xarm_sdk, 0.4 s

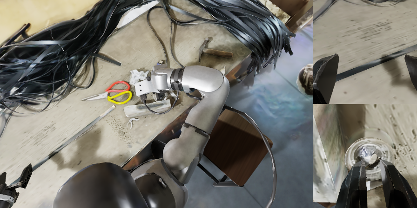R 227 -256 29, -1 0 -100, 88 -48 -1, 16. L 290 276 116, 71 -34 -62, -36 -93 9, 80. Camera 49 -93 711, 22 -18 -96, -63 -77 0
right.set_servo_cartesian([227.3, -255.8, 29.0, -179.5, 0.0, 61.1])
right.set_gripper_position(175)
left.set_servo_cartesian([290.5, 276.2, 115.7, 172.0, -51.3, -15.1])
left.set_gripper_position(850)

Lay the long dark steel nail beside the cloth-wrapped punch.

right.set_servo_cartesian([229.1, -248.7, 56.7, -179.6, -0.6, 61.8])
right.set_gripper_position(170)
left.set_servo_cartesian([290.5, 276.2, 115.8, 172.0, -51.3, -15.1])
